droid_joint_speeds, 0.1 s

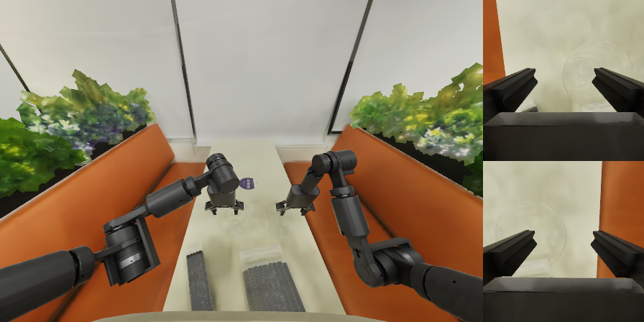R joints -46 95 80 -88 0 116 11, 603 -217 127, 30 1 -95, 1 -100 0, 78. L joints -143 -112 148 -65 -21 100 -63, 603 72 129, 29 -1 -96, 1 -100 1, 78. Torso joints 89. Base. Camera 112 2 703, 85 0 -53, 1 -100 0

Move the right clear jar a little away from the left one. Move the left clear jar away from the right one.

[0.01, 0.00, 0.00, 0.01, 0.00, 0.00, 0.06, 0.44, 0.00, -0.01, 0.03, 0.03, 0.00, 0.00, 0.00, 0.45, 0.000, 0.000, 0.000, 0.00]
